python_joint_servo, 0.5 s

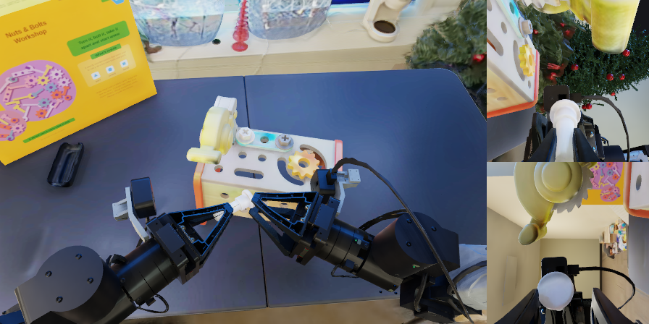R joints 66 99 37 67 9 89, 212 18 220, 53 84 9, 5 8 -100, 38. L joints -60 69 24 42 -4 -83, 202 72 231, 56 -83 -4, -8 -10 99, 12. Camera 15 71 631, 55 -8 -83, -12 -99 1
right.servo_j([1.157, 1.721, 0.644, 1.168, 0.150, 1.558])
right.gripper.move(0.038)
left.servo_j([-1.055, 1.209, 0.427, 0.740, -0.076, -1.451])
left.gripper.move(0.012)

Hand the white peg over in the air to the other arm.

right.servo_j([1.138, 1.736, 0.699, 1.145, 0.125, 1.560])
left.gripper.move(0.001)
